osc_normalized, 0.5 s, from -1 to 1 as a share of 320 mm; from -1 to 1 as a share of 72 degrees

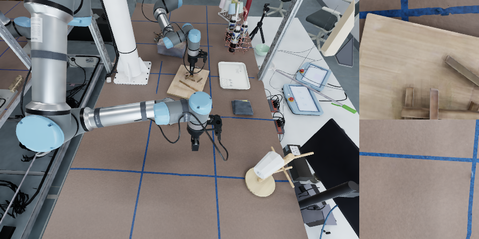R 457 -707 224, -2 10 -100, 4 -99 -10, 88. L 452 -37 50, 0 0 -100, -6 -100 0, 9. Camera 409 -1132 990, -2 57 -82, 100 5 0

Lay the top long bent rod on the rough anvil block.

[0.000, 0.000, 0.000, 0.000, 0.000, 0.000, -1.00, -0.126, 0.204, 0.197, 0.000, 0.000, -0.059, 1.00]
